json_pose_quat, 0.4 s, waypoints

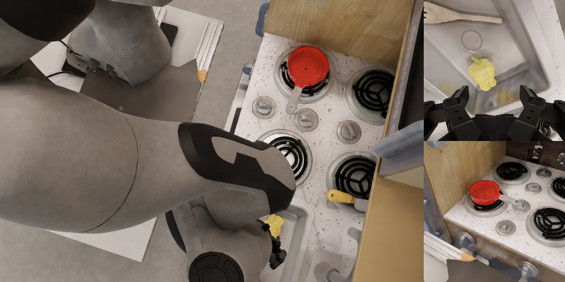R 354 -264 94, 21 28 -94, -85 53 -3, 71. Camera 261 -302 909, -7 21 -98, 95 31 0
{"arm": {"position": [0.354, -0.264, 0.094], "rotation": [0.164, -0.479, 0.859, 0.072], "gripper": 0.071}}

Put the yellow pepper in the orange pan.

{"arm": {"position": [0.370, -0.283, 0.079], "rotation": [0.178, -0.371, 0.909, 0.072], "gripper": 0.074}}
